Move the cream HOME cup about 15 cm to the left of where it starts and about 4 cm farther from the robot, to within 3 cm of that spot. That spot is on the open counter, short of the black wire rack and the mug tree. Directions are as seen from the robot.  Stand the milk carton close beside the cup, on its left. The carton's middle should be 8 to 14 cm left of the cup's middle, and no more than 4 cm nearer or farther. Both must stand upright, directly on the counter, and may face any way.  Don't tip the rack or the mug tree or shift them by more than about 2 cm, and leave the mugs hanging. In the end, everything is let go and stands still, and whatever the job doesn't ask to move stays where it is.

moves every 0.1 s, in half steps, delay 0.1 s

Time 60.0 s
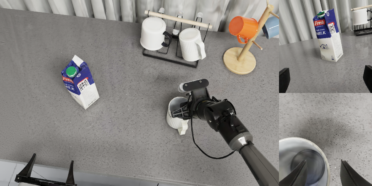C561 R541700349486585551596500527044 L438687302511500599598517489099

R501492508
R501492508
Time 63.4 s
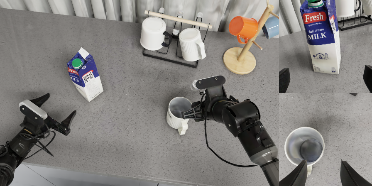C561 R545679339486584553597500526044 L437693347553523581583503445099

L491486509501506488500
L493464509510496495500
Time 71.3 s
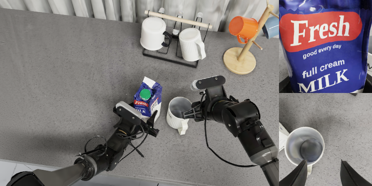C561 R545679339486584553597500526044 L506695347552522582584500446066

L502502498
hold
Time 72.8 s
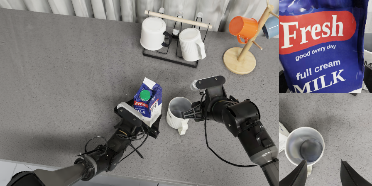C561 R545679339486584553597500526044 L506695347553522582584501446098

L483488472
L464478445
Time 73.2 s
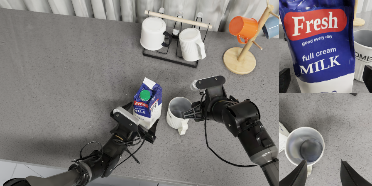C561 R545679339486584553597500526044 L501693339553522582584501445098

L443464415
L462480446
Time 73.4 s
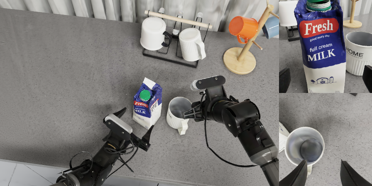C561 R545679339486584553597500526044 L496689332553520582584501446098

L483498474
L497508494
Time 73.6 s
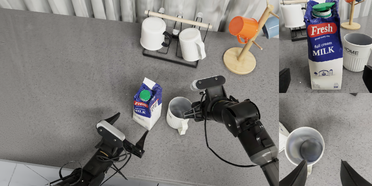C561 R545679339486584553597500526044 L494687329553520583584500446098

L502510498
L504510498
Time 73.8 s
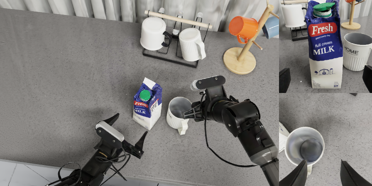C561 R545679339486584553597500526044 L494687329553520582584500446098

L504510498
L504508500
L502506500
L502506500
L502504500
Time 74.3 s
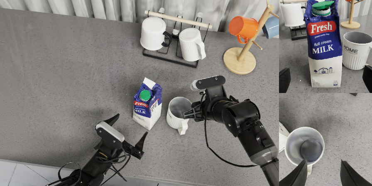C561 R545679339486584553597500526044 L494687328553521582584500446098

hold
hold
hold
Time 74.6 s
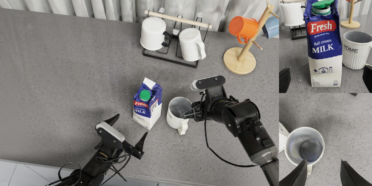C561 R545679339486584553597500526044 L494688329553521582584500446098

hold
hold
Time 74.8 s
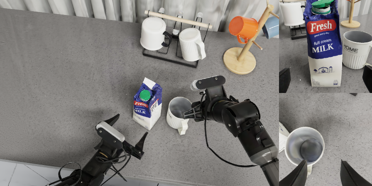C561 R545679339486584553597500526044 L494688328553521582584501446098

hold
hold
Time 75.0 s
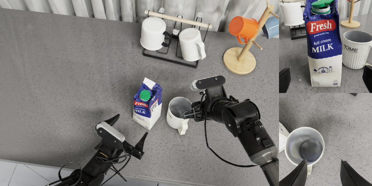C561 R545679339486584553597500526044 L494688328553521582584501446098

hold
hold
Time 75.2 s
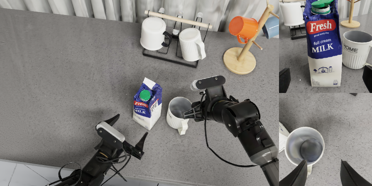C561 R545679339486584553597500526044 L494688328553521582584501446098

hold
hold
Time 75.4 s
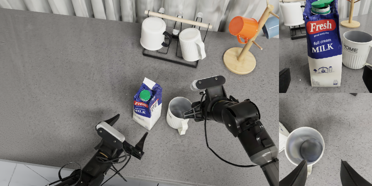C561 R545679339486584553597500526044 L494688328553521582584501446098

hold
hold
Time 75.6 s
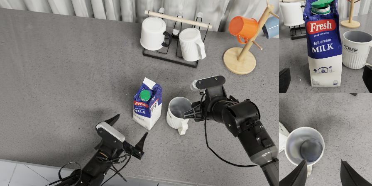C561 R545679339486584553597500526044 L494688328553521582584501446098

hold
hold
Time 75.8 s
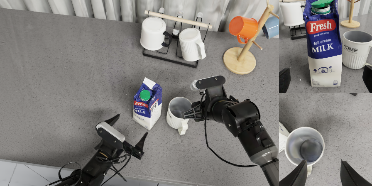C561 R545679339486584553597500526044 L494688328553521582584501446098

done
